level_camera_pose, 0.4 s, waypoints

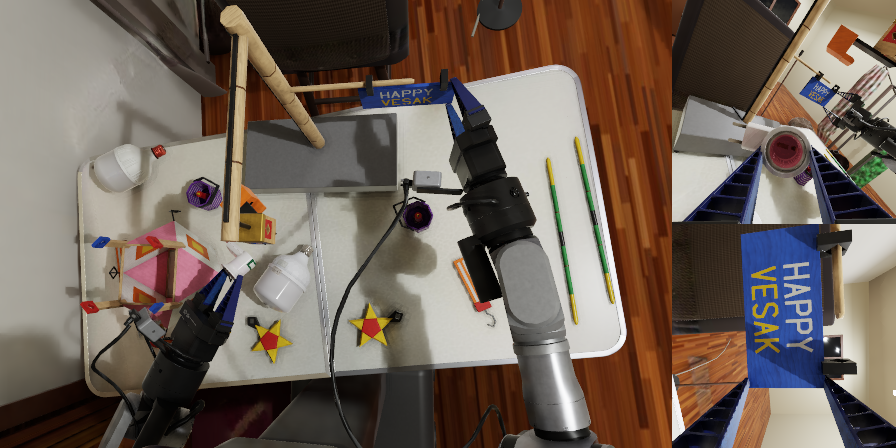R 64 634 274, -36 10 93, 2 -99 11, 74. L -310 653 -7, 45 0 89, 73 -58 -37, 46. Camera 903, -19 98 12, 98 19 0
R516659319464510593502401511074 L423663248545500589573442463046

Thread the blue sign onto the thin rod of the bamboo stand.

R514658319464510593502401511033 L423663248545500589573442463001
